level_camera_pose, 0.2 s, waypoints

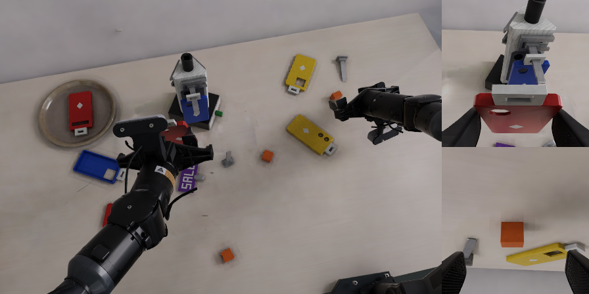R 321 707 422, -26 76 59, -91 1 -41, 80. L -93 550 250, 6 58 81, 99 -15 3, 59. Camera 764, 0 92 38, 100 0 0
R580677356474576559409501459080 L477638313506558581599485503059

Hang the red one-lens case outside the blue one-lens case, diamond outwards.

R581678355474576559408499460081 L480646314496561579599491511018
